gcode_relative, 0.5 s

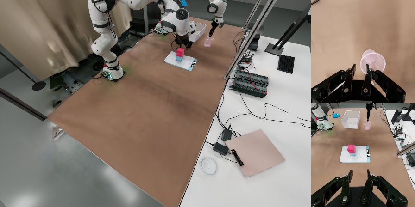R 559 -201 309, -2 53 -85, 100 3 -1, 52. L 636 524 106, -4 0 -100, -7 -100 0, 39. Camera 857 -1151 898, -30 48 -82, 86 51 -1

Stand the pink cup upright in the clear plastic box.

T1 G91 G1 X0.0 Y0.0 Z0.0 A0.0 B0.0 C0.0 S52.5
T2 G91 G1 X0.1 Y0.6 Z-12.4 A-0.2 B-0.3 C0.0 S39.5
